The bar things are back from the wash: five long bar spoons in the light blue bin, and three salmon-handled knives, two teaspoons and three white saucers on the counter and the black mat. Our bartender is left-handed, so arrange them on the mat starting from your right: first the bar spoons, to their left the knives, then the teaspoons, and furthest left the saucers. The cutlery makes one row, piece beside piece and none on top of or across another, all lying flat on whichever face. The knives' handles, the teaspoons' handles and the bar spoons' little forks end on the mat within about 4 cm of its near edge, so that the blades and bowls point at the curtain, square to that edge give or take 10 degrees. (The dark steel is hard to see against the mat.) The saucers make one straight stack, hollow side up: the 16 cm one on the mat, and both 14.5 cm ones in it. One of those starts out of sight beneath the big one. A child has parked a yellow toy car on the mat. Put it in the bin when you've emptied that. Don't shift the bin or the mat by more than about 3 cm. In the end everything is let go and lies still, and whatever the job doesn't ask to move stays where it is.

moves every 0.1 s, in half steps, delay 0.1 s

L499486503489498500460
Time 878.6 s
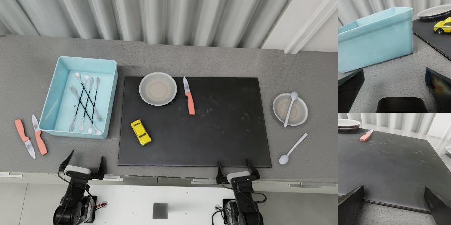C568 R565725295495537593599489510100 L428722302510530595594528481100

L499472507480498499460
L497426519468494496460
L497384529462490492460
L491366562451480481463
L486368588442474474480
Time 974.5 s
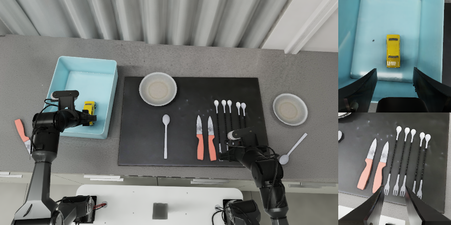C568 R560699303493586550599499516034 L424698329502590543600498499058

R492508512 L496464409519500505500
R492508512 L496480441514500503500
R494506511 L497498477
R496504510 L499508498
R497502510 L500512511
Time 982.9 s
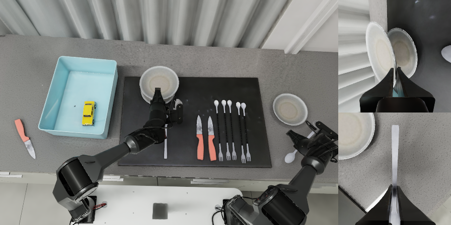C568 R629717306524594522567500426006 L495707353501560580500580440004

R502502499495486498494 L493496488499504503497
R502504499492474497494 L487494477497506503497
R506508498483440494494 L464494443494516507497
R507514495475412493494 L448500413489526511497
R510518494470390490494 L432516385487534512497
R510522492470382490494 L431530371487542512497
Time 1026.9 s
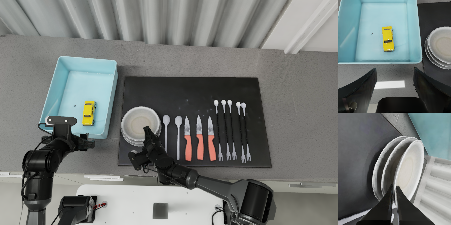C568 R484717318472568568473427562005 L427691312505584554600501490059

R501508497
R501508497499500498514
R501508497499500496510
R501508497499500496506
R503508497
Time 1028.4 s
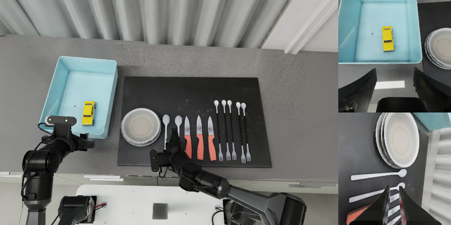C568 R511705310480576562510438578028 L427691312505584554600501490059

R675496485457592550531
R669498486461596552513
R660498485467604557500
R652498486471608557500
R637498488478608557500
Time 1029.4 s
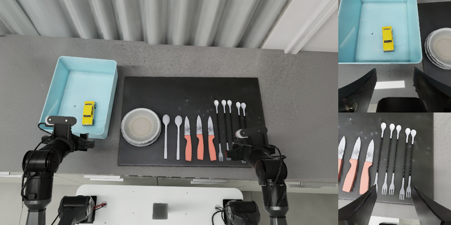C568 R570700303503587550600496502059 L427691312505584554600501490059

R492502518500504511500
R488504518500502511500
R488502518500502511500
R488502518500502511500
R492502516501502508500
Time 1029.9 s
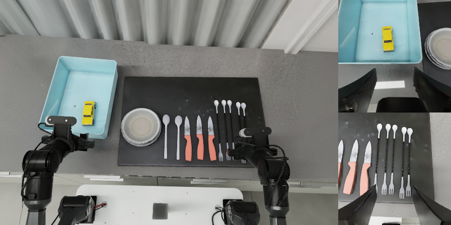C568 R569700304501587550600499500059 L427691312505584554600501490059

R494502513
R497502510
R500500506
hold
hold
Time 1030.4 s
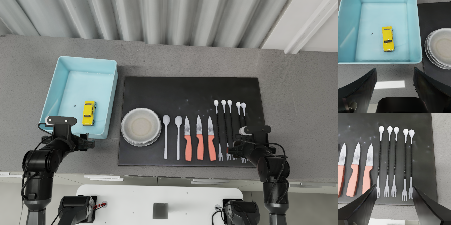C568 R569700305499587550600501500059 L427691312505584554600501490059

hold
hold
hold
hold
hold
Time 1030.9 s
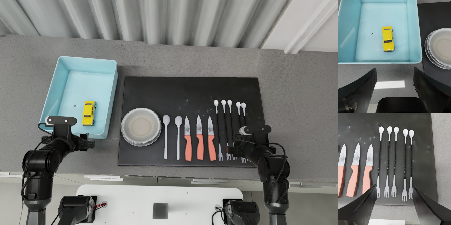C568 R569700305499587550600501499059 L427691312505584554600501490059

hold
hold
hold
hold
hold
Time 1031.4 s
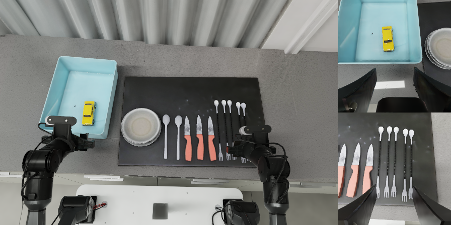C568 R569700305499586550600501499059 L427691312505584554600501490059

hold
hold
hold
hold
hold
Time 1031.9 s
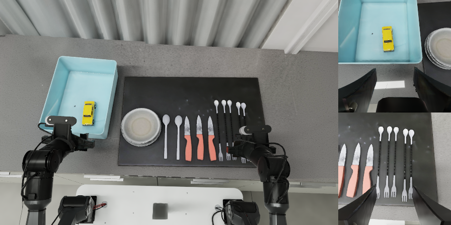C568 R569700305499586550600501499059 L427691312505584554600501490059

done
